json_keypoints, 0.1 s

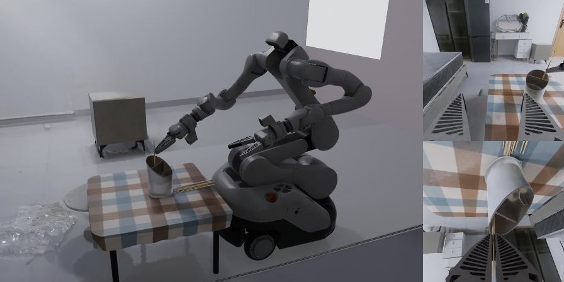R 625 -51 203, 82 18 -54, -16 98 9, 4. L 343 259 279, 94 0 -34, 0 -100 0, 119. Camera 970 1692 897, -32 -88 -34, -94 34 0
{"right": {"points": [525.7, -73.2, 267.1, 626.5, -62.7, 201.7, 622.7, -39.3, 203.9]}, "left": {"points": [230.5, 259.5, 319.7, 342.9, 189.6, 278.4, 343.4, 328.7, 278.6]}}

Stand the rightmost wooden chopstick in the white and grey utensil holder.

{"right": {"points": [524.8, -70.7, 259.4, 625.1, -58.0, 194.0, 621.8, -38.4, 195.8]}}
